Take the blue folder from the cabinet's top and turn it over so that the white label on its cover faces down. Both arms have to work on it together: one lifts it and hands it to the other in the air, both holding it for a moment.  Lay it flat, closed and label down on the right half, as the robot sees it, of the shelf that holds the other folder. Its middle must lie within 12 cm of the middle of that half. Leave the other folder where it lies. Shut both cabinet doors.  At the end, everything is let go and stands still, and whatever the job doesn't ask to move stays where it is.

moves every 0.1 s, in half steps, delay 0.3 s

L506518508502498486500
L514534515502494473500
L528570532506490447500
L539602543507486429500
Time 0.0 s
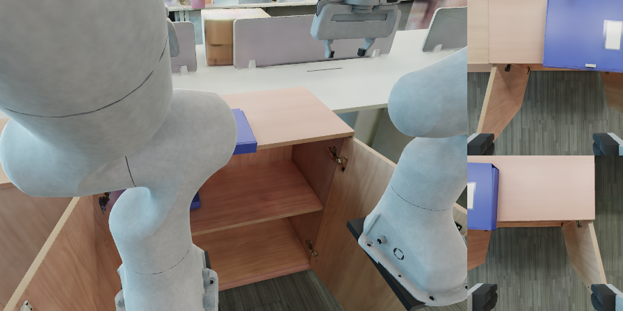C536 R567556432498600499597502523078e596471321 L445558400501600498597500525079e474471291

L545628550510482419500
L547642552513478418500
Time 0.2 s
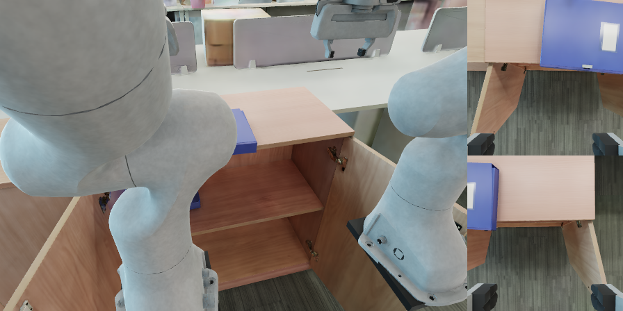C536 R567556432498600499597502523078e596471321 L445559401507600500596493527078e473470291

L550648549518474422500
L551648545521470427500
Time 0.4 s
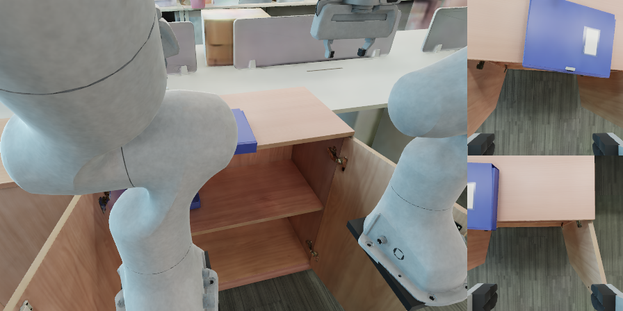C536 R567556432498600499597502523078e596471321 L449565404527596504592473529078e468468296

L553648539526464437500
L554646536530458442500
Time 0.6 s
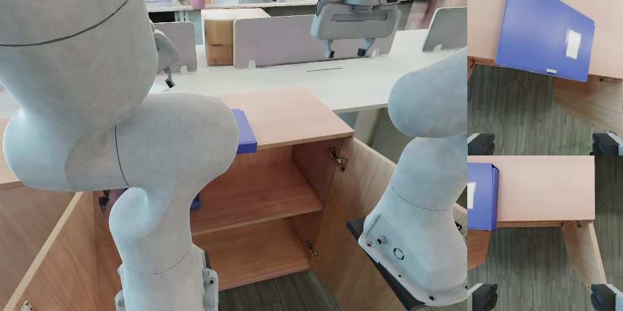C536 R567556432498600499597502523078e596471321 L453574407549587511581451532078e462466306

L560644531535452448500e519542736
L564642530541448450500e526570749
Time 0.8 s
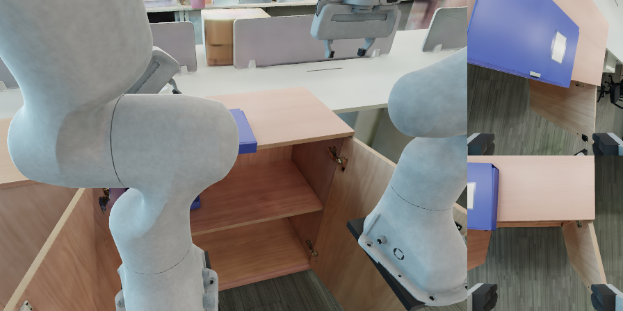C536 R567556432498600499597502523078e596471321 L458583411564573522565432534078e458465318

L565642526545442457500e527598751
L564644522547438464500
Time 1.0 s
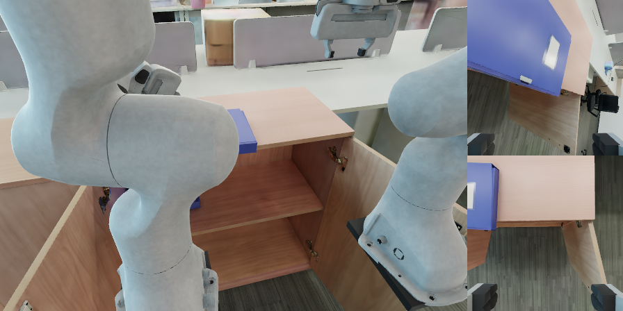C536 R567556432498600499597502523078e596471321 L463592413572560535550420535078e458466332

L565642514544434472500
L564634509545432476500
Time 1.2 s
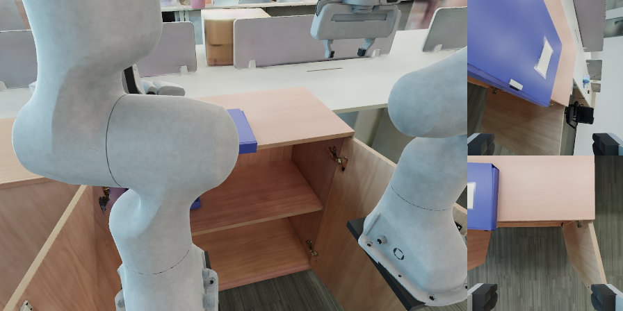C536 R567556432498600499597502523078e596471321 L468599415573544551532411531078e459469348

L553614506539440481500
L546596502534446485500
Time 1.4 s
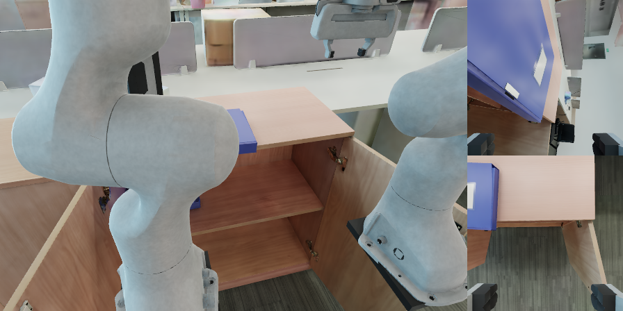C536 R567556432498600499597502523078e596471321 L474608418567529568518404523078e462477364

L525572506524460491500
L514550510518470495500e459604558
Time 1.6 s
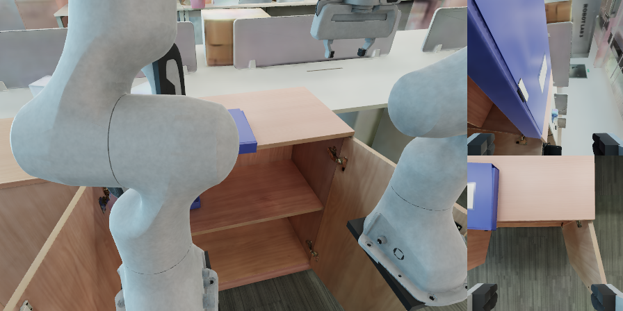C536 R567556432498600499597502523078e596471321 L480616419556516582508401514078e463489380

L500530513511480497500e461562530
L494514513507486498500
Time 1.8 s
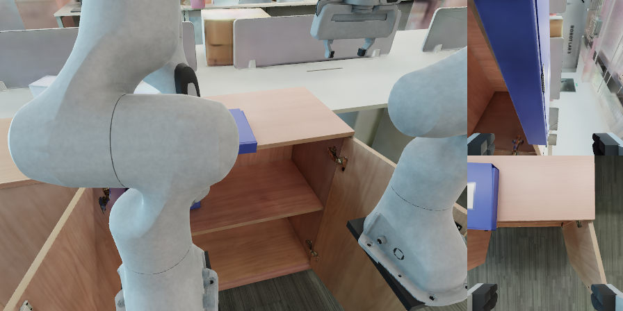C536 R567556432498600499597502523078e596471321 L484623418546507589502400506078e464501390

L491506510504490499500
L496502505504492501500
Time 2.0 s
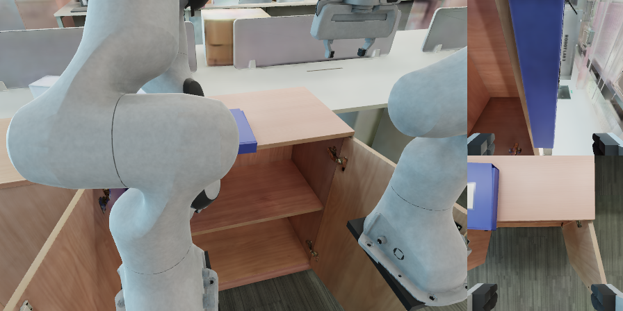C536 R567556432498600499597502523078e596471321 L486626418541503591500400503078e462508394

L501502503504494501500
L504502501504494501500
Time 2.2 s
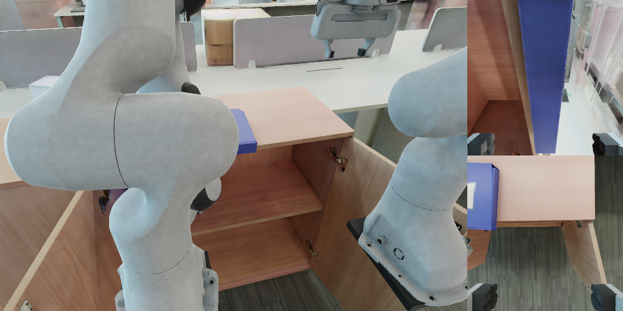C536 R567556432498600499597502523078e596471321 L485627419538501592499400502078e460510395

L502504501
L501506498
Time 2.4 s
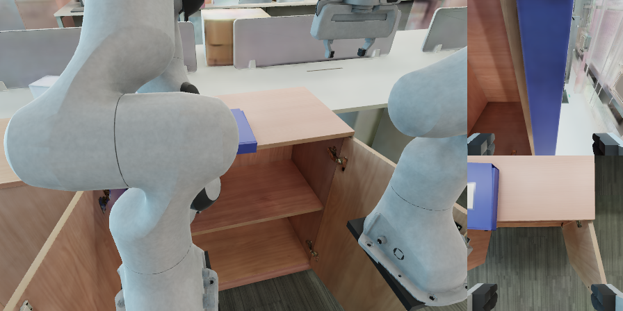C536 R567556432498600499597502523078e596471321 L484627419538501593499400501078e459510395

L497506497
L496506499
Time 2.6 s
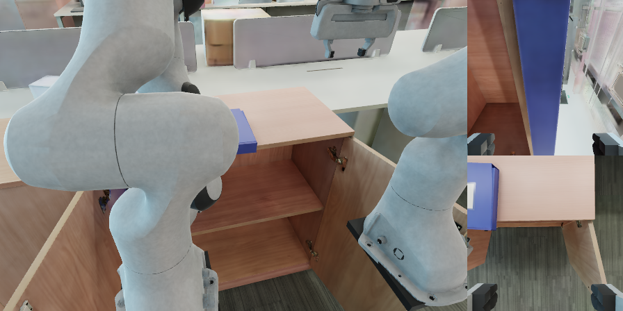C536 R567556432498600499597502523078e596471321 L485627419537500593500400500078e459510395

L497504501
hold
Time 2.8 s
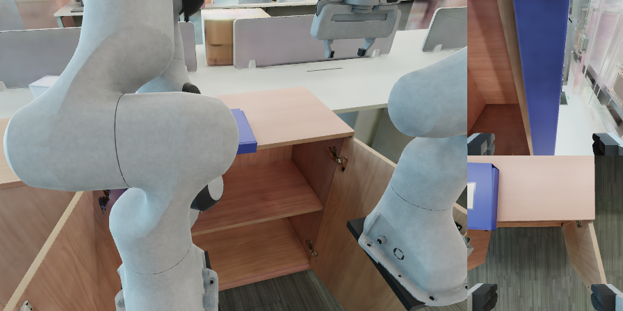C536 R567556432498600499597502523078e596471321 L485627419536500593500400500078e459511395

hold
hold
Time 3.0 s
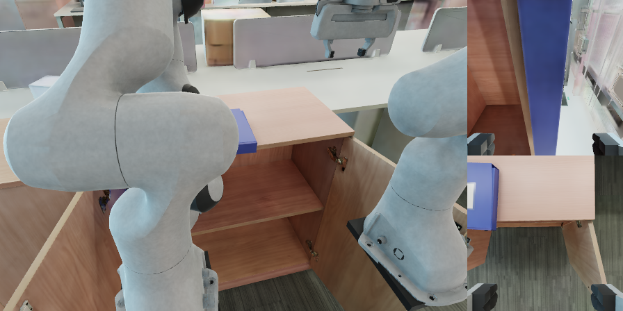C536 R567556432498600499597502523078e596471321 L485628419535500594500400500078e459512396

hold
hold
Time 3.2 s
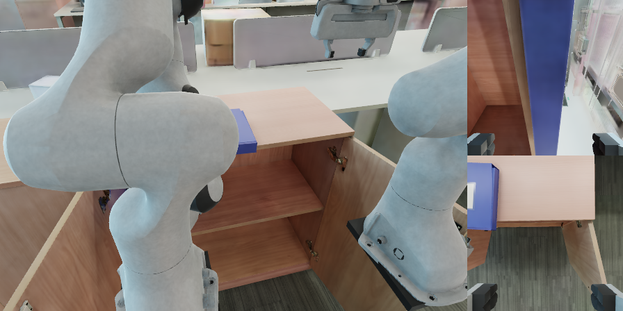C536 R567556432498600499597502523078e596471321 L484628419535500594500400500078e458512396

hold
L511498526
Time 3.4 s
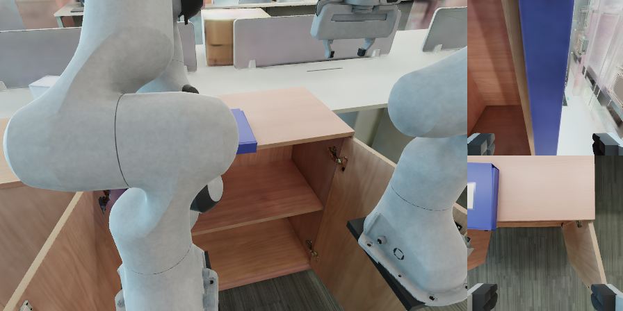C536 R567556432498600499597502523078e596471321 L484628419535499594500400500078e459512396

L521496555
L527496575
L530494585e490470484
L523490574e483468482
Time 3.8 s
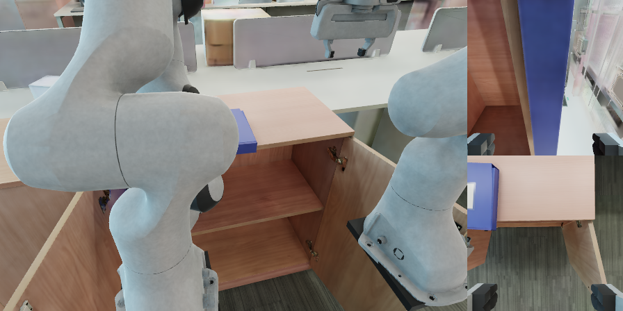C536 R567556432498600499597502523078e596471321 L485628420535499594500400499078e459512396

L514486563
L500484540496500501492
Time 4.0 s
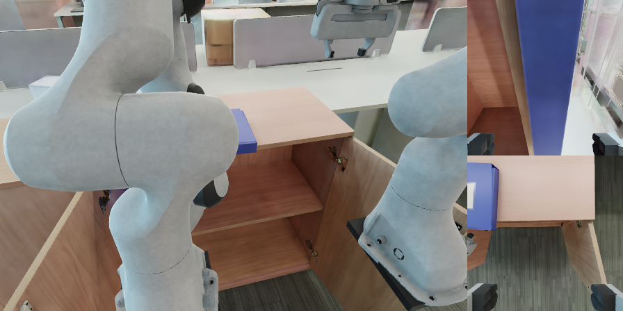C536 R567556432498600499597502523078e596471321 L488629425534498594500400498078e459512396

L495484522495502503492
L496484511495502503493e478472483
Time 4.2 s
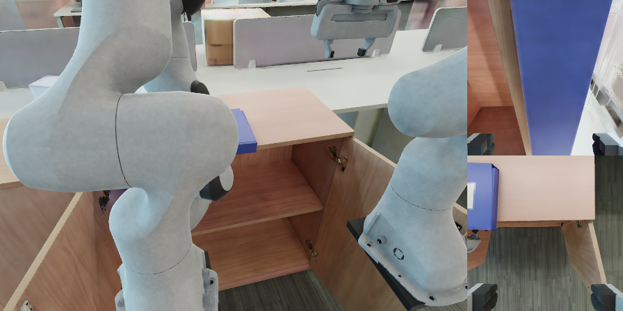C536 R567556432498600499597502523078e596471321 L490629431535498594500400498078e459512396

L496484507493502502500e474472482
L496484507496502501460
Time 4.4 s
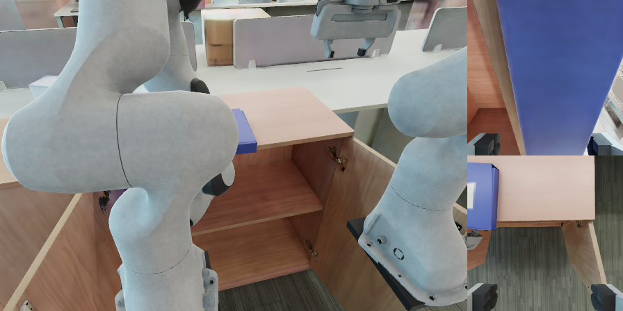C536 R567556432498600499597502523078e596471321 L491629434535498594499400498068e458512395

L496484507495504503460
L495490503495506503460
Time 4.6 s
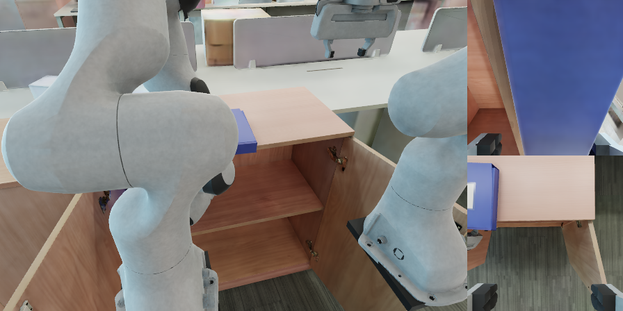C536 R567556432498600499597502523078e596471321 L491629435534498594499400498062e457512395

L495498496494506505466
R491496495497510501500 L497470491495506503466
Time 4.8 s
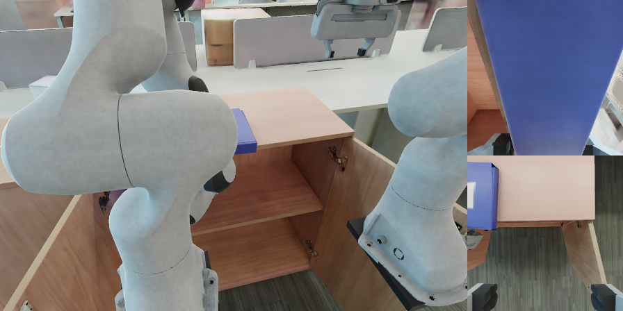C536 R567556432498600499597502523078e596471321 L491628436533497594498400498041e455511395

R481490492494518505500 L497446482496508501466
R464482482489536509500 L499396470490516491490
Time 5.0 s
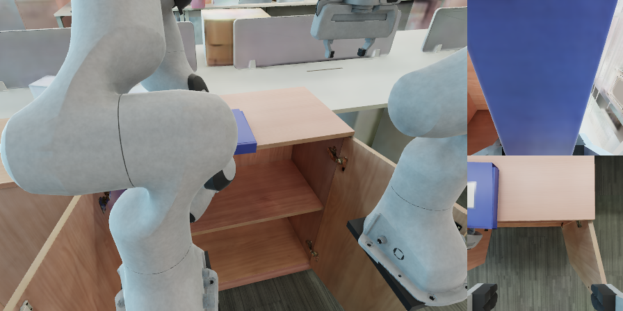C536 R567556432498600499597502523078e596471321 L491628436533498594499400498035e455510394

R445472475484550512500 L500350458490526478490e486340383
R436466470481560513500 L498316451485540462490e489314346
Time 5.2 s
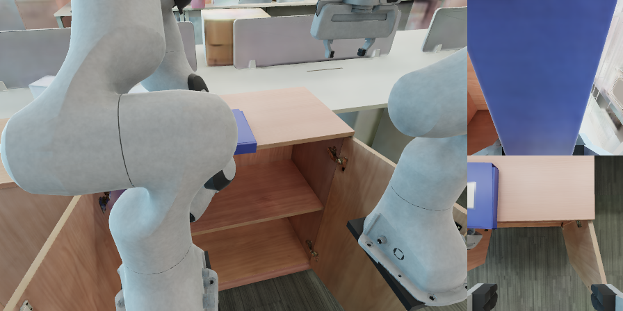C536 R567556432497600499598503522078e596471321 L491627436534498594499400499035e455510394

R433464467479562512500 L492302445481550452490
R433464467479564512500 L485306439474554448490
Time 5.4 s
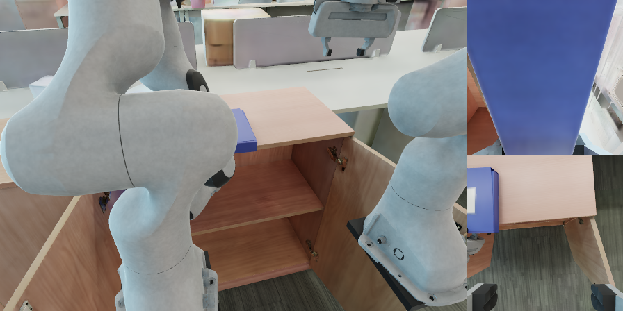C536 R565555432495600497599506513078e596471321 L492624435536500593496400501035e454505391

R435462465479564514500 L487314435471556445490
R435462465479564514500 L492328432467556446490
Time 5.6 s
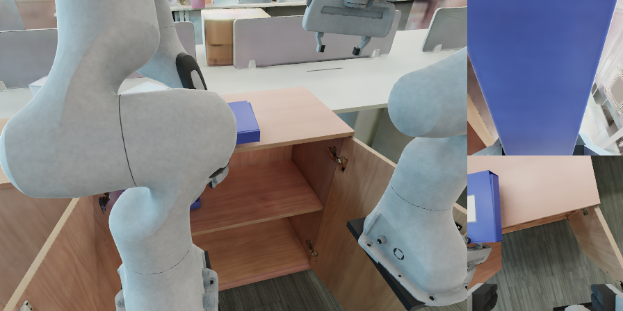C536 R560553430491599494600509497078e595471321 L492613433545498589485401505035e452495384

R438460464477564514500 L493338433464558447490
R440460465477564512500 L493350433458556452490
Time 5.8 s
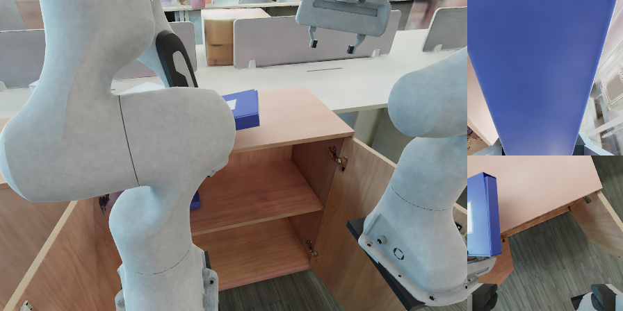C536 R555551428486599491597512481078e595471320 L491600430557495582471405514035e452484373

R440460465477564512500 L493356433456556453490
R440460465477564512500 L492364432451554456490
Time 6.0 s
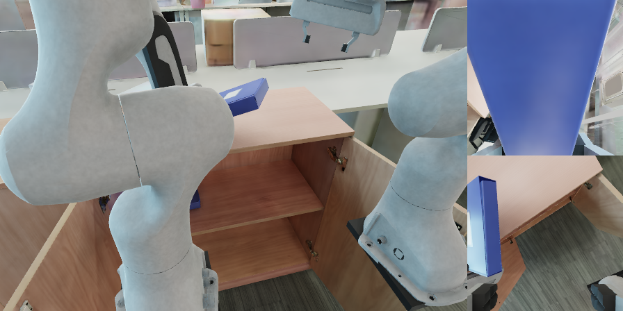C536 R550548426481597488592514465078e594471320 L491588427567491574460412526035e453476362

R442460465476564511500 L493370429447554456490
R444460466475562513500 L493386429441550461490
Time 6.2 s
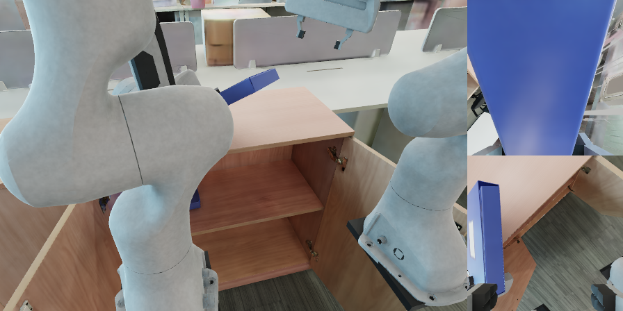C536 R545545424475596486585515449078e594472319 L490579424576489564454422542035e456471352

R444460466475562513500 L495398429438548464490
R443458468473562513500 L494420431432546470490
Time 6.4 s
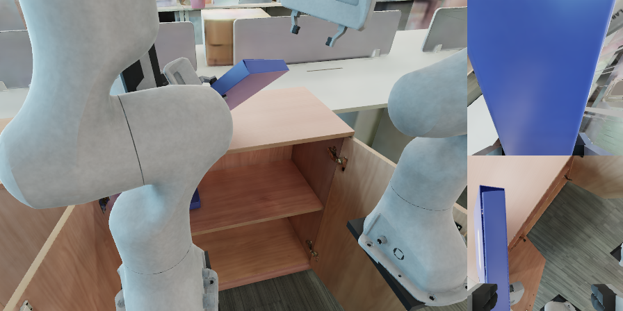C536 R540543422470594485575514436078e594472317 L490570420583487554452434557035e459468344

R443458468474564511500 L493438433429546474490
R451462470476556509500 L493456441434538482490
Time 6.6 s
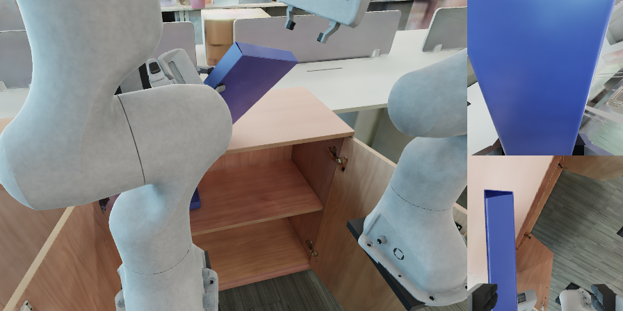C536 R535540420464592485564512424078e593473316 L489562417588485545454449573035e461466337

R458468472479548508500 L492466451443534487490
R473476479486536506500 L492474464459526491490
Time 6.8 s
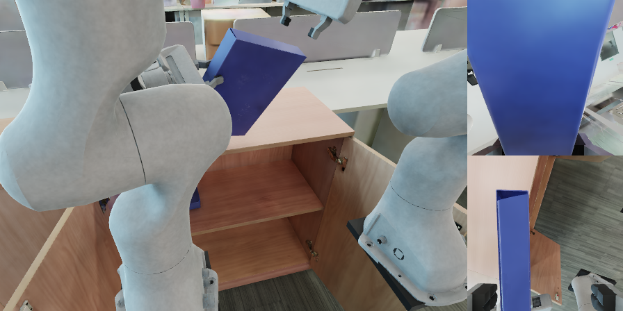C536 R531537418459590485551509414078e593474314 L489557413591485538460466585035e463465332

R482484484488526505500 L494478471470520495490
R491490489492516504500 L494480477482512497490
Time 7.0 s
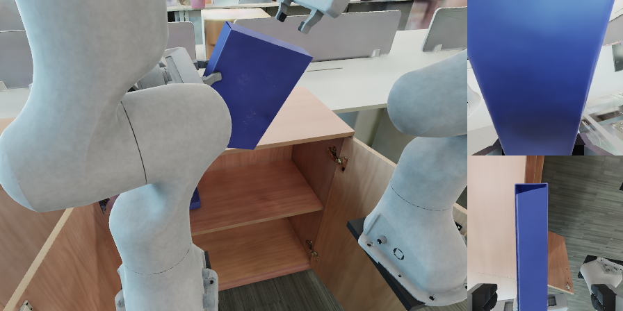C536 R526534416454588486538505408078e593475312 L488555409594486531467483593035e464465330

R497496491495510503500 L495480482488508498490
R498498493496508501500 L495480484492506498490
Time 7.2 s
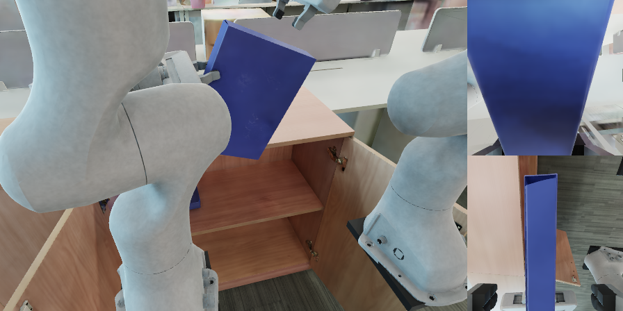C536 R524533415452587487530502405078e592476310 L488555408595487528471493596035e464465329

R500500494497506501500 L495480484494506498490
R500500492497506501500 L495480484496506499490
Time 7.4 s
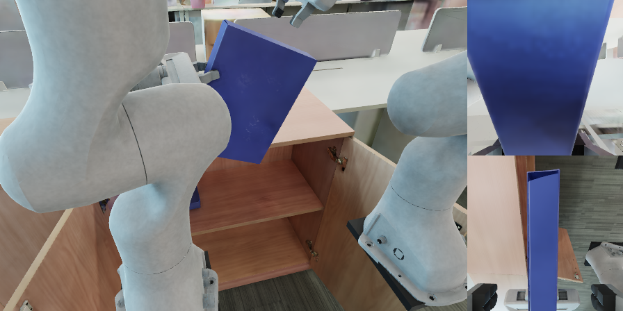C536 R523532415451586487527501404078e592476310 L488555407596488526473497596035e464465329

R499500491 L495480484496506499490
R500500492 L496482486
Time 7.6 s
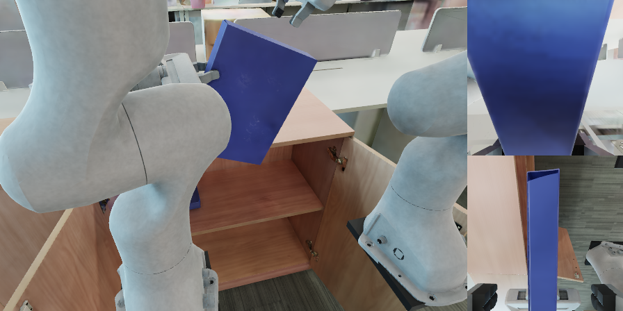C536 R523532415451586487527501404078e592476310 L488555407596488526473499596035e464465329

R502500492 L499486491
R504502495 L500490494
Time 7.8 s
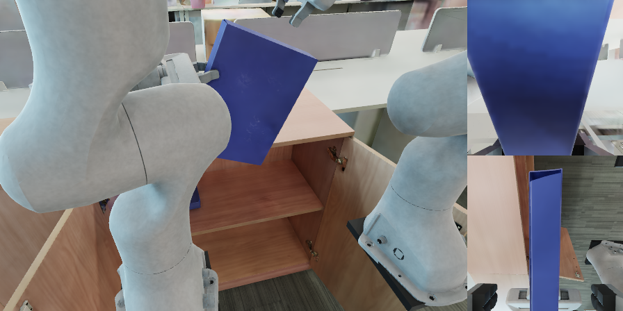C536 R523532415450586487526500403078e592476310 L488554406596487525474500597035e464465329

R503502497 L502496494
R501504498 L503502497
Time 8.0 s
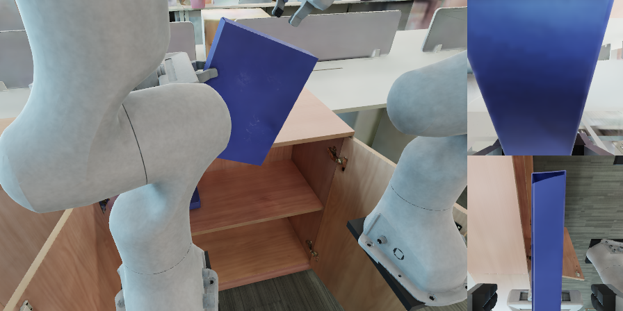C536 R523531414450586487525500403078e591476309 L487553406596487524475500597035e464464328

R501502498 L503504497
L503506497
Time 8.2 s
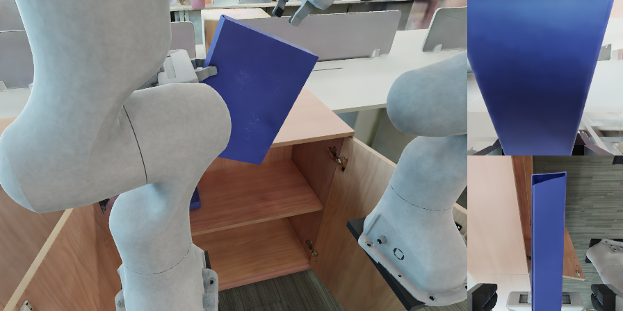C536 R523531414450586488524500403078e591477308 L487552405596488524476500597035e465464326

L501506498
L500504500
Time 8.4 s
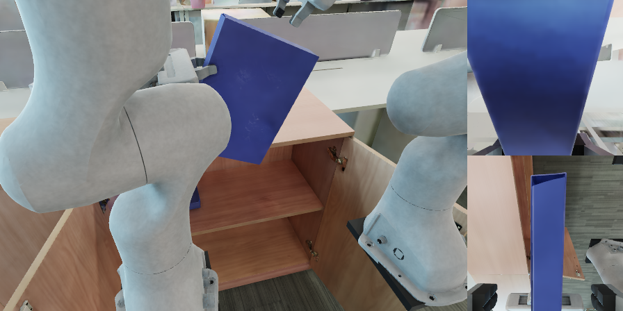C536 R523532414450586488524500403078e591477308 L487551405596488524476500597035e465464326

hold
hold
